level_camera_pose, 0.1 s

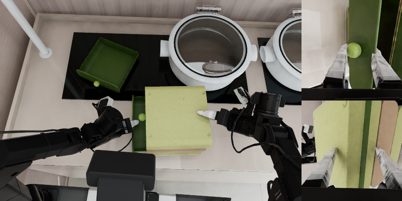R 188 680 223, -72 55 41, 62 78 4, 72. L -56 758 216, 52 73 44, 81 -59 3, 38. Camera 885, 2 93 37, 100 -2 0
R547670306428555541562578504072 L486690304552573544581441503038

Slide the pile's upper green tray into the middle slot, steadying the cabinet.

R548672305429557541563578502072 L486691304551574544581442503061
